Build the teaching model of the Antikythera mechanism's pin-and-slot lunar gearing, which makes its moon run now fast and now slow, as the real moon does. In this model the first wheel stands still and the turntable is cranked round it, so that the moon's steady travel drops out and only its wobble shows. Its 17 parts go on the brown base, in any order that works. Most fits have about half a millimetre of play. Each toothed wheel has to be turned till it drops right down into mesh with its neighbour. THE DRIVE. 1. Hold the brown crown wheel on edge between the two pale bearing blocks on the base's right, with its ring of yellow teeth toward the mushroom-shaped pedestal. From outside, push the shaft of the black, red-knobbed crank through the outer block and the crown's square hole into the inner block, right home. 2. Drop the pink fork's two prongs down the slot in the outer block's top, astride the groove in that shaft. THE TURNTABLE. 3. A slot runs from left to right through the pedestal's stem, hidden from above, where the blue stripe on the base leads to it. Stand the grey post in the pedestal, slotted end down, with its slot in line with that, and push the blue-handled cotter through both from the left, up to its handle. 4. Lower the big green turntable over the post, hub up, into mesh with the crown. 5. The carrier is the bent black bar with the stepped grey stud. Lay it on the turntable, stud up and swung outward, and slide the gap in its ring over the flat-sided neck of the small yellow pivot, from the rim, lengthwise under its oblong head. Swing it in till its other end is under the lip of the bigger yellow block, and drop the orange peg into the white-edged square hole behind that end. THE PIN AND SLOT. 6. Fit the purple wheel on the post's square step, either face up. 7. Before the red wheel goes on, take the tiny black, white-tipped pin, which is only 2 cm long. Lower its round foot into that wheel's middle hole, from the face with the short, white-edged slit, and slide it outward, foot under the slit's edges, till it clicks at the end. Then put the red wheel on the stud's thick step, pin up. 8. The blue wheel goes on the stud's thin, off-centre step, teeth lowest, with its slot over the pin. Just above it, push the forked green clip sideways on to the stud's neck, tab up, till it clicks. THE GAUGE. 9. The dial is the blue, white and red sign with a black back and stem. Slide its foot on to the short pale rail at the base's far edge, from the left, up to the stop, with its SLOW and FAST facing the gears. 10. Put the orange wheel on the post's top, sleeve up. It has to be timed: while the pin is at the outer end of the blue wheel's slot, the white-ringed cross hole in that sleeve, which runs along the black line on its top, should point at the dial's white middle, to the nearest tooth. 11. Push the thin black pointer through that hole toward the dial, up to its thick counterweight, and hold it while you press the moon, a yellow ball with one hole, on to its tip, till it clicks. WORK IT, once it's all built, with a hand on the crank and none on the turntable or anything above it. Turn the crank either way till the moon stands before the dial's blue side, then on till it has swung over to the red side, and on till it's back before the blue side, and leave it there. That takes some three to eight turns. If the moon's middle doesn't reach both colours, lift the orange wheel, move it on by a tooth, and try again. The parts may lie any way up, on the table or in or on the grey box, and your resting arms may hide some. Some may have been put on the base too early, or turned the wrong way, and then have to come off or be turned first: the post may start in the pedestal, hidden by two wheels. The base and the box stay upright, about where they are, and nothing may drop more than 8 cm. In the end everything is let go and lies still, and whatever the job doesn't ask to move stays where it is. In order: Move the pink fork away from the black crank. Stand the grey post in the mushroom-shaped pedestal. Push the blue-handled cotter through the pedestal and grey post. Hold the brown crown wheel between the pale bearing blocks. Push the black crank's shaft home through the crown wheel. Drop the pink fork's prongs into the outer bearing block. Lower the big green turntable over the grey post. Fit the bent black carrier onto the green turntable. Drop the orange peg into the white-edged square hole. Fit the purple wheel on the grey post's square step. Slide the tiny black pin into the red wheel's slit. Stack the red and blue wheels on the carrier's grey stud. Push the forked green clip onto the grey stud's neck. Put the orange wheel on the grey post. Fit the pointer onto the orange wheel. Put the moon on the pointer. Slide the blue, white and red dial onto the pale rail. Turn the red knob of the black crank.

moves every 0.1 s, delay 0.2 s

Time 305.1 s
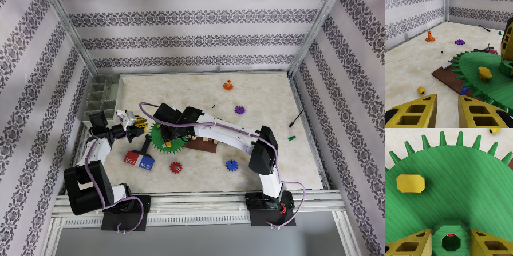C560 R474696351467589532590519538030 L449693365586520548549500413017

R554495481494517482490 L500502500
R550503501496513482490 L500502500
R545510519497509482490 L500502500
R542513530497506482490 L500502500
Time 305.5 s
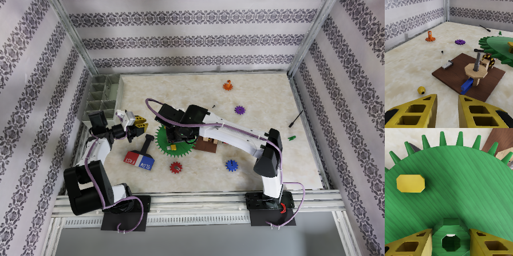C560 R482692345476593529596517524030 L449693365586520548549500413017

R540520539497505483490 L500502500
R537533539495502481490 L500502500
R533542535494500480490
R527539523493499482490
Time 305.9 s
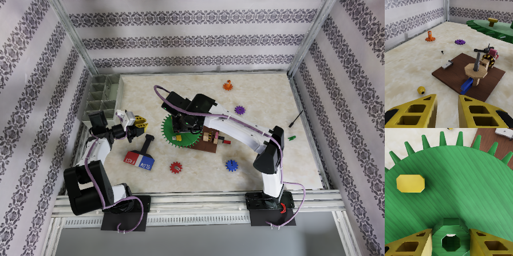C560 R488689358479592532597516517030 L449693365586520548549500413017

R525535517494499484490
R522530514494499487490
R521529514494500488490
R519530515494500488490
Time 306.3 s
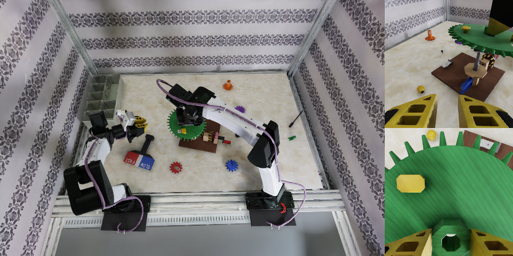C560 R492694366485594532598510516030 L449694365585521548549499413017

R517529510494500489490
R515530503494499489490
R514531498494499489490
R514533496494500489490
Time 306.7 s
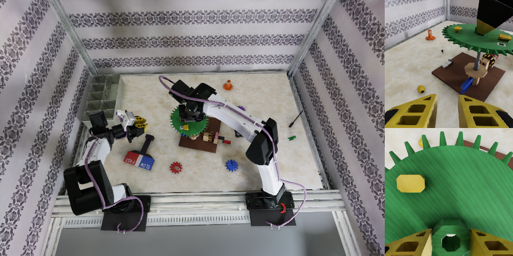C560 R494695371487594532598509515030 L449694365585521548549499413017

R516537495493500488490
R518539494492500488490
R519537494492500488490
R518533494493500488490
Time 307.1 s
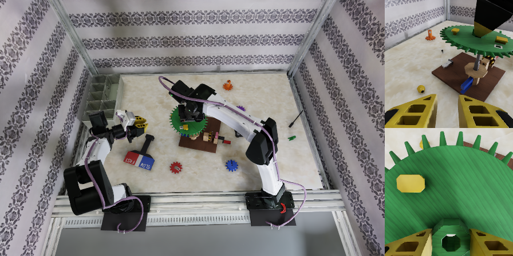C560 R493698372486594532598509516030 L449694365585521548549499413017

R518529494493500489490
R518528494493500489490
R519528494493500488490
R519527493493500488490
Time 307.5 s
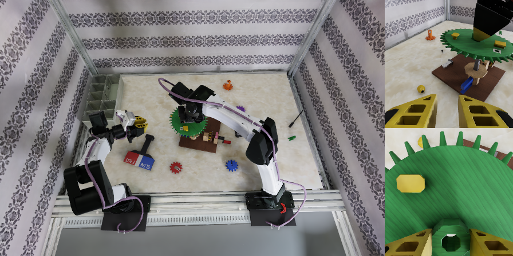C560 R493699372486594532598509516030 L449694365585521548549499413017

R519527493493500488490
R518525494494501489490
R515520495495501490490
R512513496496500493490
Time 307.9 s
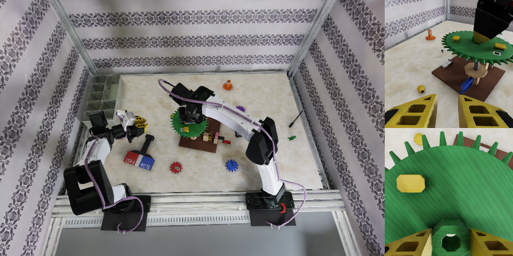C560 R495702371490595529599506516030 L449694365585521548549499413017

R508505498499500495490
R505500500
R503499501
R501498501
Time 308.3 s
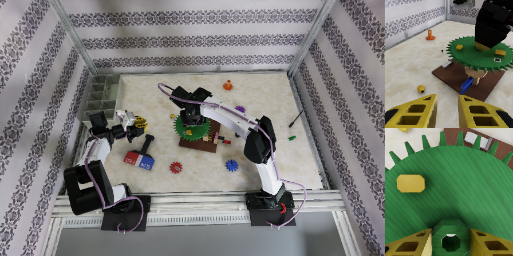C560 R497706370495596526599501516030 L449694365585521548549499413017

hold
hold
hold
R498499500
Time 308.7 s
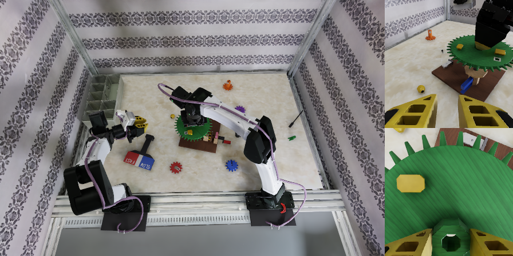C560 R498706370496596527599499516030 L449694365585521548549499413017

hold
R498499500
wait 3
R498504501500500502490
R497509502
R498514500500501502490
R497514501
R496511502501501503490
R496507502501501503490
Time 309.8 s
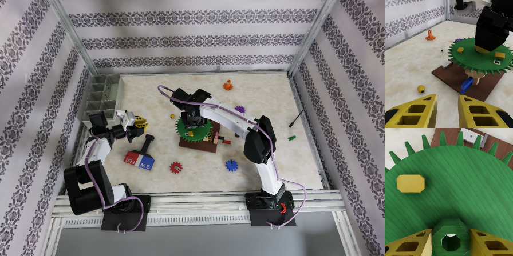C560 R499711370498597526599498516030 L449694365585521548549499413017

R497506501501501503490
R497507501501501503490
R498507501
R498503501
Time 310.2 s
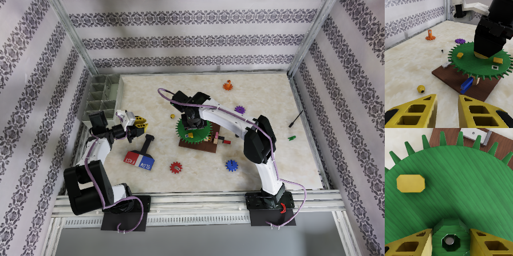C560 R499714370498597526599498516030 L449694365585521548549499413017

R498499501
R498497501
R498497501
R498497501
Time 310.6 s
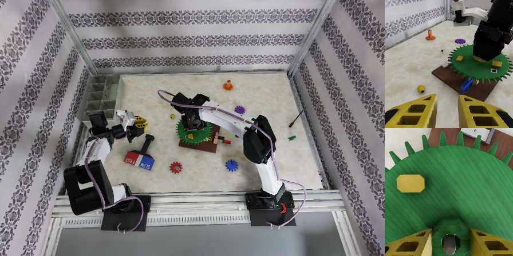C560 R499715370498597526599498516030 L449694365585521548549499413017

R498497501
R498496500
R499495500
R499495500
R499494499
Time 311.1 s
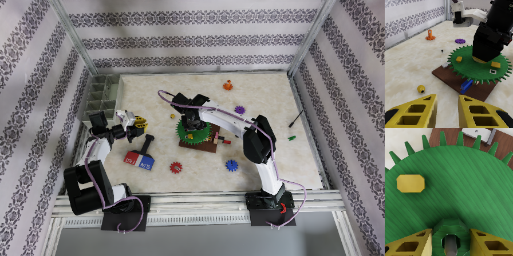C560 R498715370497597526599499515030 L449694365585521548549499413017

R499494499
R499494499
R499495499
R499497499
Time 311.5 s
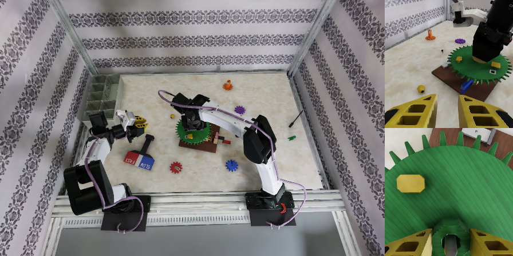C560 R498715370497596527599499515030 L449694365585521548549499413017

hold
hold
hold
R500502500500499499490
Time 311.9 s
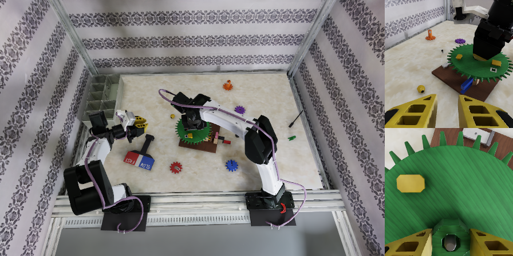C560 R498714370496596527599500515030 L449694365585521548549499413017

R500502501
R500503501
R500504502
R500505501
R500506501
R500507500
R499507500
R498507501
